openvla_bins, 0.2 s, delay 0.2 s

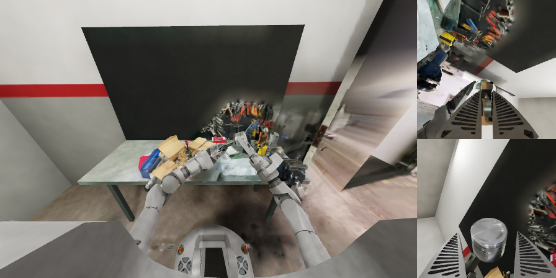R 193 8 676, -46 -77 44, 54 15 83, 117. L 89 42 676, 80 -48 37, -44 -88 -17, 21. Base. Camera 703, -1 -87 -49

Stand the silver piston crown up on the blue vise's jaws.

127 125 129 128 128 128 248 128 128 128 128 128 128 0 128 128 128
